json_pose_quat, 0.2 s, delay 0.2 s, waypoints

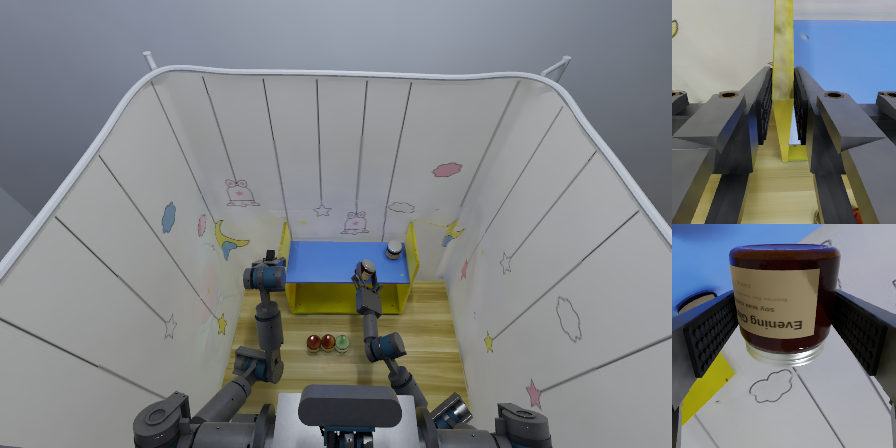R 599 -87 376, 97 -1 -26, 15 84 52, 61. L 608 246 410, 65 -4 -76, -2 -100 4, 14. Camera -46 25 1449, 63 1 -78, 2 -100 1
{"right": {"position": [0.599, -0.087, 0.376], "rotation": [0.584, 0.225, 0.762, 0.169], "gripper": 0.061}, "left": {"position": [0.608, 0.246, 0.410], "rotation": [0.022, 0.938, 0.000, 0.347], "gripper": 0.014}}

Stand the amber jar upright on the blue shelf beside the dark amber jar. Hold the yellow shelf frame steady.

{"right": {"position": [0.693, -0.107, 0.365], "rotation": [0.622, 0.065, 0.780, 0.036], "gripper": 0.020}, "left": {"rotation": [0.024, 0.938, 0.000, 0.346], "gripper": 0.000}}
